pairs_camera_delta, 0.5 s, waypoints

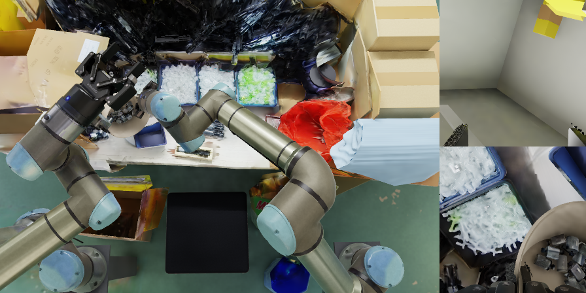R -271 -166 1308, -43 -20 88, -45 89 -2, 6. L -187 -191 794, 67 -74 6, -67 -57 47, 87. Camera 1396, 0 -29 -96

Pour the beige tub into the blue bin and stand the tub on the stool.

R: position x=+12 y=+2 z=+13 rotation rx=+3.1 ry=-2.2 rz=+1.0 grip=-6 | L: position x=+0 y=+0 z=+0 rotation rx=+0.0 ry=+0.0 rz=-0.1 grip=+1
